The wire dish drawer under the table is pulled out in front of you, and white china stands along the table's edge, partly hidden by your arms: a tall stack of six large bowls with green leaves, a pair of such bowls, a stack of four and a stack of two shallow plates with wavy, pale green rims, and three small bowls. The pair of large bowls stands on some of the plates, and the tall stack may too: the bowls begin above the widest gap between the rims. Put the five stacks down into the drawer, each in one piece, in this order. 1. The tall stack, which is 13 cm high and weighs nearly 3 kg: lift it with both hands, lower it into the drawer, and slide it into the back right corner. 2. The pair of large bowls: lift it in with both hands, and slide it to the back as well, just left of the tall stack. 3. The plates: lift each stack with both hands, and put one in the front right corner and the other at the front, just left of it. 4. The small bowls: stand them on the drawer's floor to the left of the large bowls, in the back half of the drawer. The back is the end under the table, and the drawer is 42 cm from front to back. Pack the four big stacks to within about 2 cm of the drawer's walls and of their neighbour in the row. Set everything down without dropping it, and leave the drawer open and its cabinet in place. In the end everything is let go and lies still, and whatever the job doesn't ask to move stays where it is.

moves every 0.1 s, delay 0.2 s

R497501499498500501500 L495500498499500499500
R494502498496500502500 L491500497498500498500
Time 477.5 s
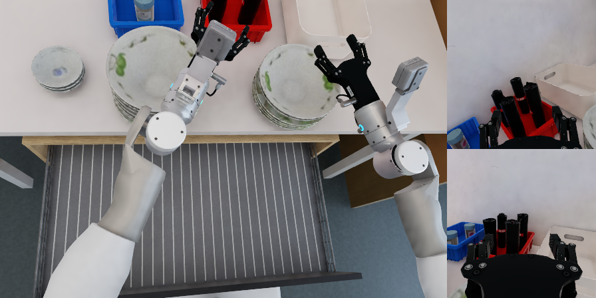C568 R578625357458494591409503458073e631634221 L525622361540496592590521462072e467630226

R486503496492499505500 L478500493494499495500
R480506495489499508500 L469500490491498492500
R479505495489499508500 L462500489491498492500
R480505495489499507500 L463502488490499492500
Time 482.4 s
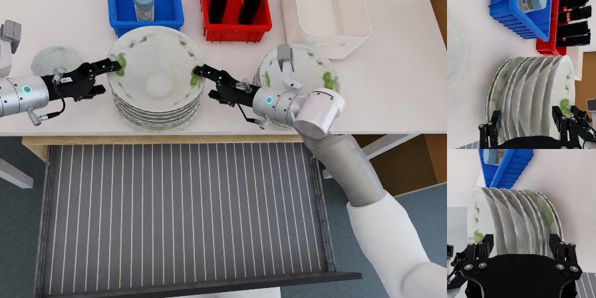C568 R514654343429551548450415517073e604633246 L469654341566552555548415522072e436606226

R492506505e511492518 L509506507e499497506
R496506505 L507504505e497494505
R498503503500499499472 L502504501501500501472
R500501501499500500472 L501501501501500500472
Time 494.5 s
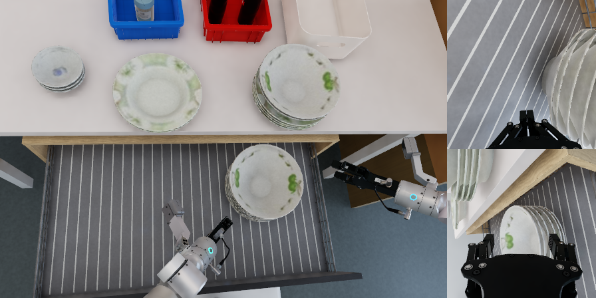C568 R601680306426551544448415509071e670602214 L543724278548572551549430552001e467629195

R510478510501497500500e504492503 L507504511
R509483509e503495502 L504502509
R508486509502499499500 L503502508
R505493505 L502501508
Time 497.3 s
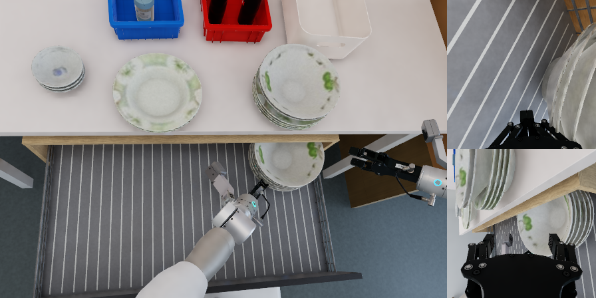C568 R606670311424550542447416505071e673597216 L568728304546574549550433554000e491636221

L493494497501499499505
L492496496501499500505e486499499
L490498496500499501505e486499501
L493499498500501501505
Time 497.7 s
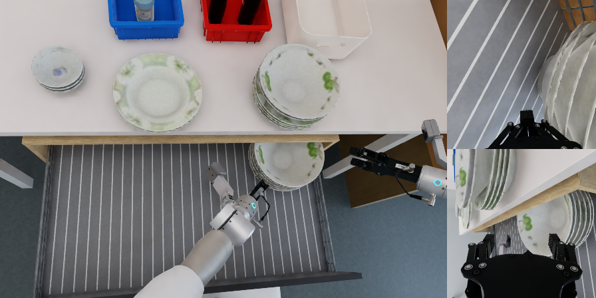C568 R606670311424550542447416505071e673597216 L567726303547572550549431553000e489636219

L494497499500500501505
L493497498500499501505
L494498498500499501505
L495501499500500501505
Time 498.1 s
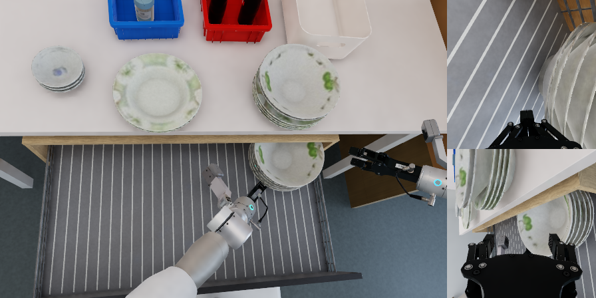C568 R606670311424550542447416505071e673597216 L566724302547573550549431553000e485636219

L496501500500500501505
L496502501500499501505
L496502501500499500505
L496502500500499500505
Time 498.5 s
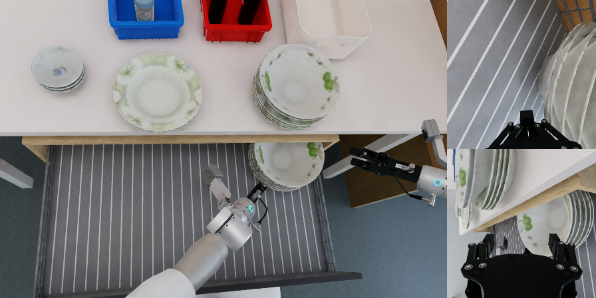C568 R606670311424550542447416505071e673597216 L565724301547573550550431553000e484636219

L497501500500500500505
L497501501500500501505
L499500502500500500505
L500499502500500500505
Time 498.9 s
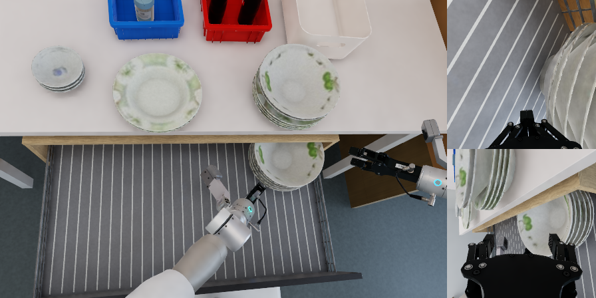C568 R606670311424550542447416505071e673597216 L564724301546573550550431553000e484636218

L500500501500500500505
L500500500500500500505
L500500500500500500505
R500499502 L499495499500500500505
R500498504 L497489498500500500505
R500497507500500500495 L491479496502502500505
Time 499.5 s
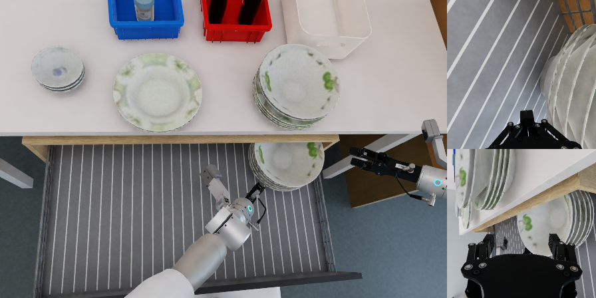C568 R606669311424550542447415505071e673597216 L564724301546573550550432553000e483636218

R499496509500500500495 L486471494504504499505
R500497508 L489478495503503500505
R500496509500500500494 L489477498503504500509
R500495512500500500495 L488470501505507499508
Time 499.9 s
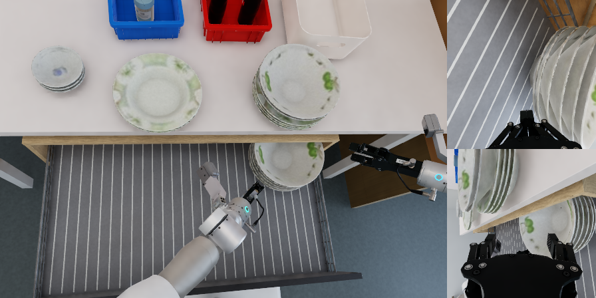C568 R606668314424550542447416504068e672598217 L561716300548571551551430550000e476634215

R499493515 L483467503507508499506
R499492516501500500491 L487468510506506499511
R499491517501499500491 L492469517504504499510
R499491518501499500494 L493468522504504499507
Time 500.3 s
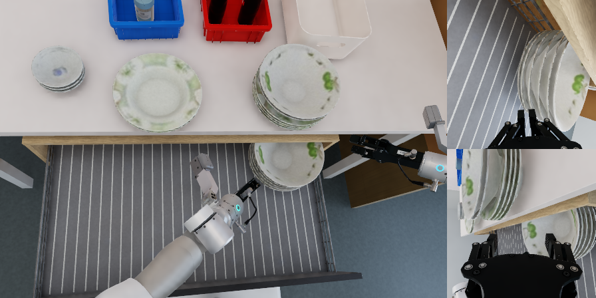C568 R605666318424550541446416504062e671600220 L556704301553567552554426540008e467632214

R500494514 L494477517503503499500
R499493514500500500487 L494478517503503500509
R499492517500500500487 L495475518503504500509
R499489520501499500491 L493469524504504499506
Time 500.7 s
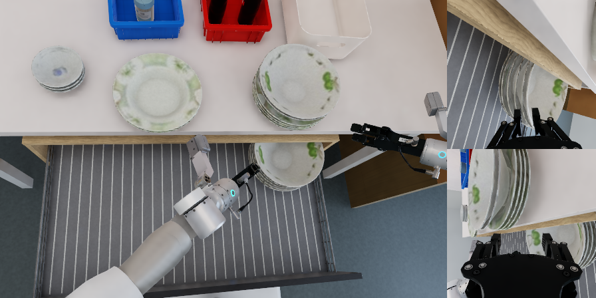C568 R605662324423550540446416502053e670602224 L553694307557564551555424534017e462629217

R500493515 L494478518503503499500
R499493515501500500489 L494478518503503500505
R499493517500500500489 L494475520503504499505e497497510
R499490520501499500493e498497519 L492469526504504499500e497496512
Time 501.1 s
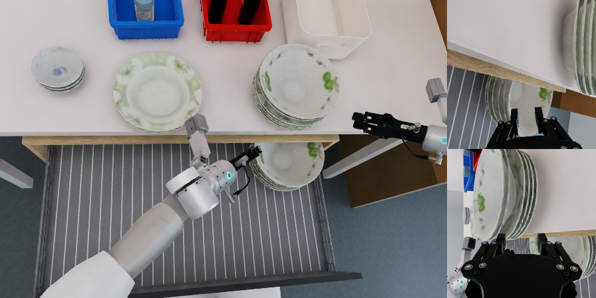C568 R605659330423550540446416501041e668604229 L551684315560561551556422528025e459627222

R499492515e501494515 L494479519503502499500
R500493514 L495479519503503499500
R500493516 L495476521503504499500
R499491518500499500500 L491471528505504500500
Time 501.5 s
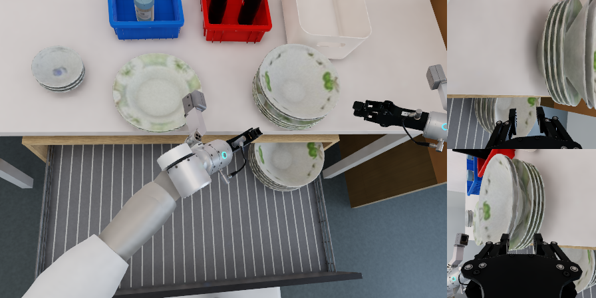C568 R604656336423550539446416499032e667604234 L550675322564558550556420522028e458626226

R499493513 L493481520504503500500
R499494512e501493512 L493481520503503499500
R499495512e501491512 L494478522503504499500
R501495513501500500500 L492473527504504499500
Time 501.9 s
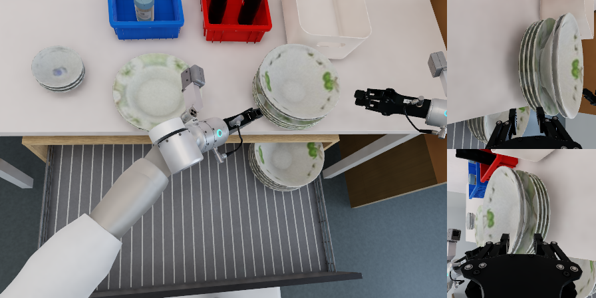C568 R603653342422550538446416499032e665604239 L548665330568555549556418515028e457624232

R501495510 L494480520503503499500
R499497507 L494485516503502500500
R499498506e501493507 L496487513502502500500
R499499505e502491507 L496487513502502499500
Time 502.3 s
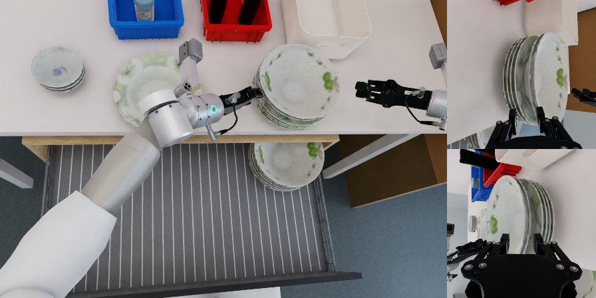C568 R604650346422549539446416498032e665602243 L546657338571552548555417508028e456621238

R502499504500499499500 L497490511
R501499504 L497493508501501500500
R500499503 L499493506
L499495504
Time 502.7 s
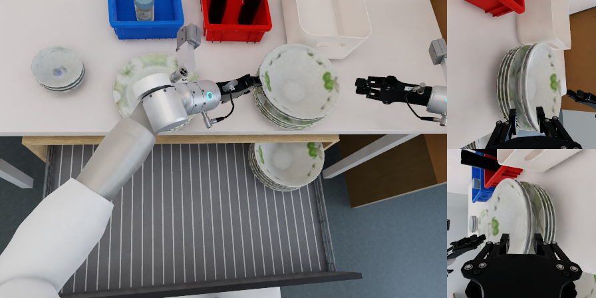C568 R603650347422549538446416497032e665600245 L544653343572551547555417505028e456619241

R500501502e503493503 L499496504501501500500
R500500503e503491504 L499496504
R502500503 L499495505
R501499503 L499495505501501499500
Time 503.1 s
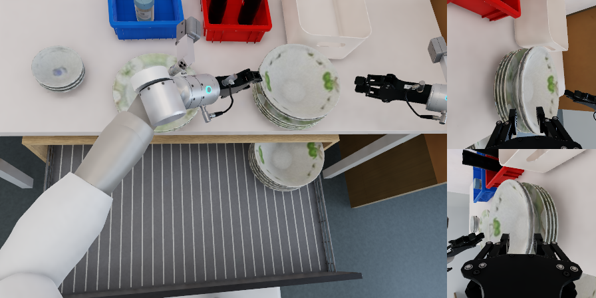C568 R603649348421549538446416497032e665599247 L544651344573550547555417503028e456619243

R501500502 L500498503
hold
hold
hold
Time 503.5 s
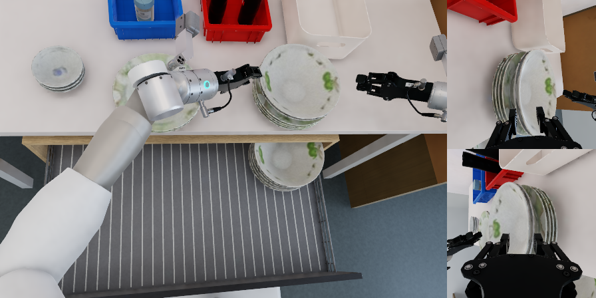C568 R603649349422549538446416497032e665598247 L543649346574549547555416502028e456618244

R497505501500500500493 L503504501
R494509503500500500493 L506509503
R489517505500500500490 L511517505499500500491
R486522507500500500494 L515523506499500500491
R486519507500500500495 L515520506499500500492
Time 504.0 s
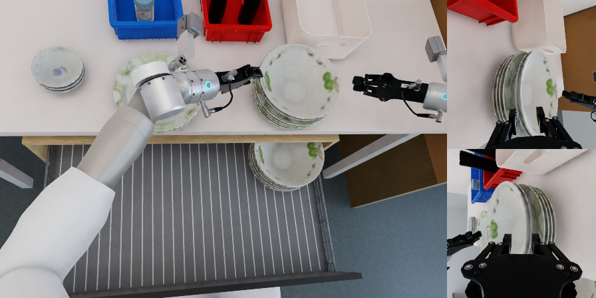C568 R602652350422550538446416497025e664599248 L545651347574549547554416502027e458619245

R488512507 L513515506
R489508507e495500508 L511509507
R489507506e496499508 L511508506
R492505504 L509506504
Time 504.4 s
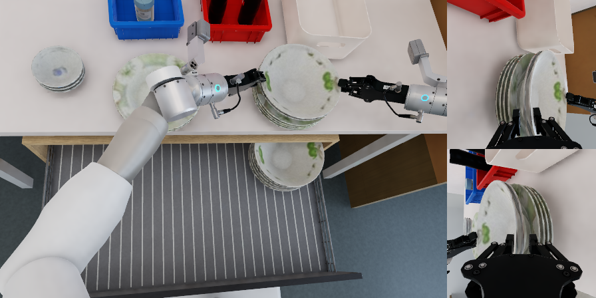C568 R597658352422550538446416497020e660603252 L550658350574549546554416503019e463620248

R493504504 L508505503
R497502503500501500480 L504503502500500500481
R499501501500500500480 L502501501500500500481
R501501500500500500488 L500501500500500501488
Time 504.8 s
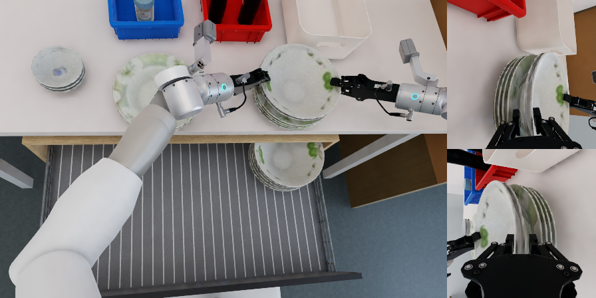C568 R593660354422549538446416497016e658603254 L553660351574549546554416503016e466620250

R501501500500500500488 L500501500500500500488
R501501500500500500488 L500501500500500500488
R501499500 L499499500
R501497500 L499497500
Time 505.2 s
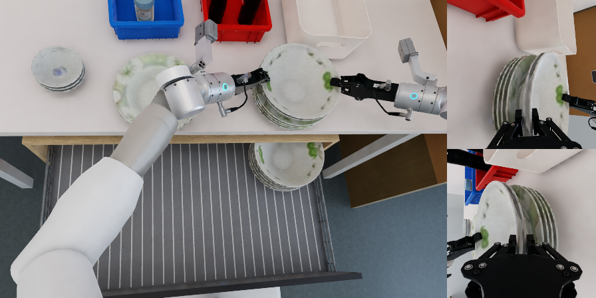C568 R593660354422549538446416497013e658603254 L553660352574549546554416502013e467620250

R501491500 L500491500
R501485500 L500485500
R500476502 L499477501
R500471503 L499471503
R500472504 L499472503
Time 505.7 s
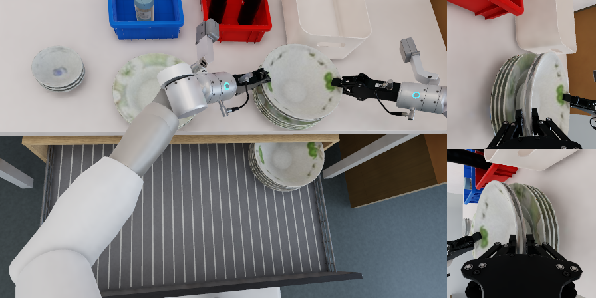C568 R593658353422551537445417498012e659602254 L553658351573551545555417504012e466620250

R500475504 L499476503
R500482503e507489500 L499482503
R501485503e506489501 L500485503
R501490503 L500490502
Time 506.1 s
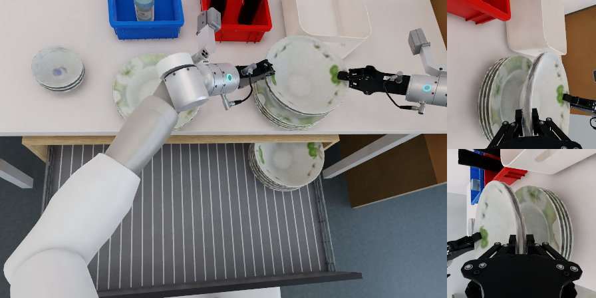C568 R593651353422550537445416498012e661600253 L553651351573550545555417503012e465619251

R500492503 L499492503
R500494503 L499494503
R500494503 L499494502
R500494503 L499494502
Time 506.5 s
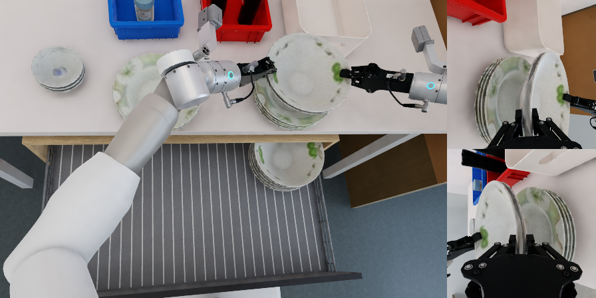C568 R593649353422550537445416498012e662598253 L554649351573550546555417503012e465619251

R500494503 L499494502
R500495502 L499495502
R500497502 L499497502
R500498501 L500498501
hold
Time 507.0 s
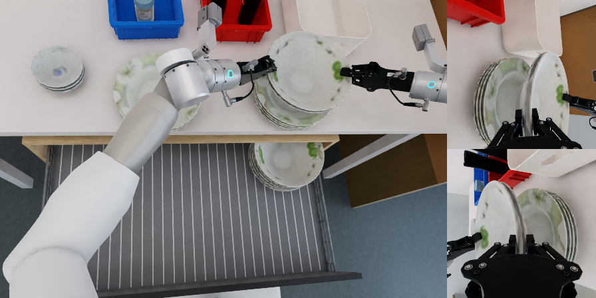C568 R593648353422550538445416497012e662597253 L553648351574550546555416503012e465619251

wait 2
R498500496 L497500496
R496500492 L495500493
R490502482 L489502483
R485503474 L484502475
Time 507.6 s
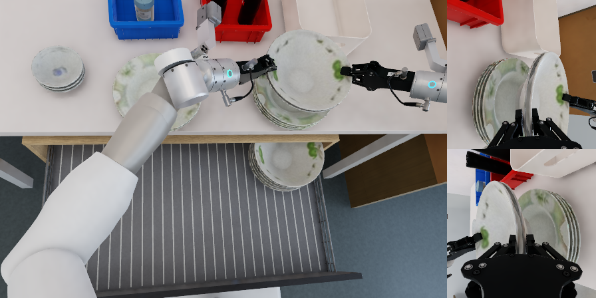C568 R592647353422549538446416497012e663597252 L553647351574549546554416502012e463619250

R481504468499501499490 L480503470
R480504467 L480503468
R481504467 L481504470
R481504467 L481504470500501501490
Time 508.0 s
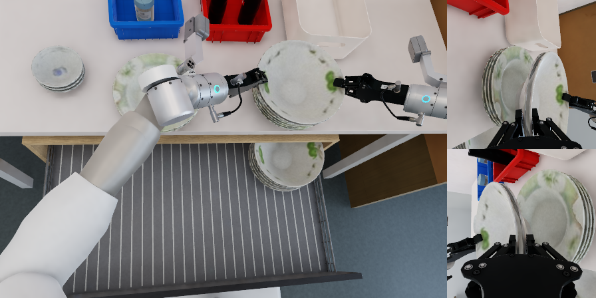C568 R586647344422549539446416498012e667596246 L547647341574549546554416502012e456619242

R480503466 L480503469
R480504465 L479503468
R479505465 L479505468
R479506466499500500490 L479506469499501500490
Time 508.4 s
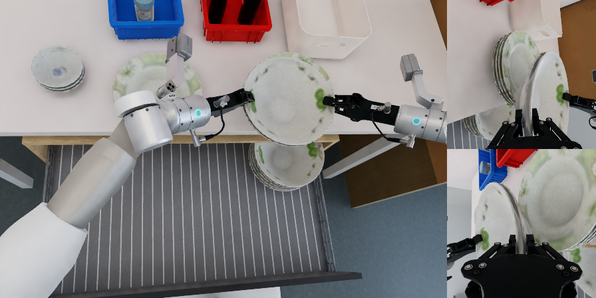C568 R579647332423549540446416498012e671594240 L539647329574549546554416501012e447617231

R478506466 L478506469
R477509466 L477508470
R477511467 L477511471
R477512468499500499490 L477512472
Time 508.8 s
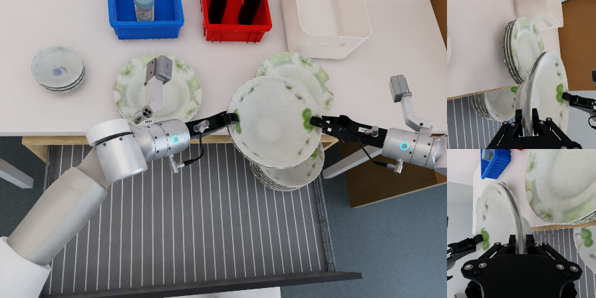C568 R571648320423549540446416498012e672592236 L531648317575548545554416501012e438610220

R475515470e495515493 L475515473
R473518472e492520494 L474518475499501501490
R474519473 L474519476e490480482
R474521476 L474521479e492483484
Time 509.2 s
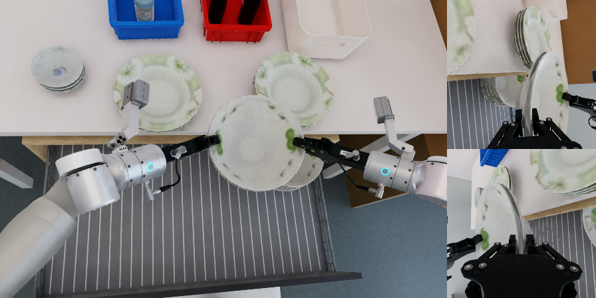C568 R562652309423549541445416498012e671595233 L522652307575548545554416500012e431601210

R473524478499500500490 L474524481
R473525479 L474525483
R473527482 L474527485
R473528484498500500490 L474529488
